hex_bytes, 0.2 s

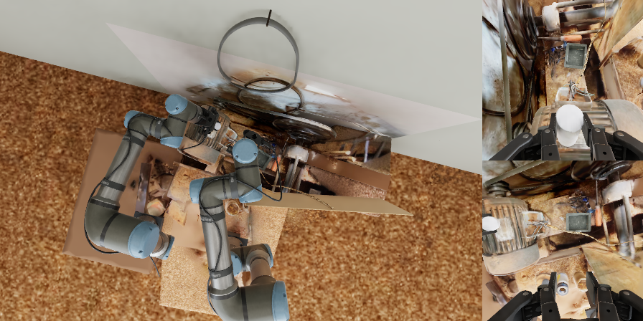R 15 1025 53, 1 100 -2, 85 -2 -52, 44. L -112 1157 220, 41 91 -10, -39 7 -92, 35. Camera 1488, 1 100 4, 100 -1 0

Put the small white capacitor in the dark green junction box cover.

6C88635957FB7F9800433A4282292F79863182BFFA
